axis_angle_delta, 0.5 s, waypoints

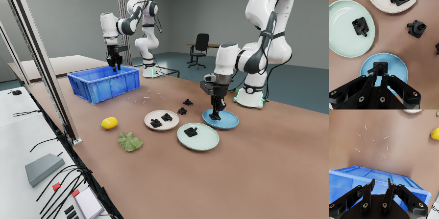R 527 -286 217, -2 0 -100, 95 30 -2, 48. L 378 446 67, 0 1 -100, -65 -76 -1, 18. Camera 1082 696 479, -64 -59 -49, -67 74 0

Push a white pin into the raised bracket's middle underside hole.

right position: -5.2 5.0 -2.1; rotation: 0.07 -0.29 0.95 2.8; gripper: 4.2
left position: -0.4 -0.8 5.3; rotation: -0.93 0.04 0.35 9.7; gripper: 0.0
